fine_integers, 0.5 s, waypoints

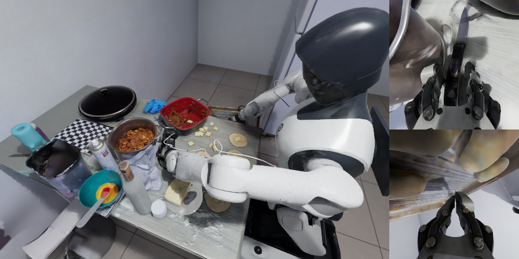R 398 -458 63, 61 -5 -79, 51 79 34, 2. L 644 87 284, 69 -54 -48, -73 -49 -48, 41. Camera 265 591 1045, 25 -65 -71, -93 -36 0
39843,-45832,6292,8337,23480,2152,175,64357,8677,28374,21622,-15570,15712,4092

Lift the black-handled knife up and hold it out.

39439,-45590,6693,8357,23622,2172,3012,58861,6947,28370,21572,-15595,15642,4004
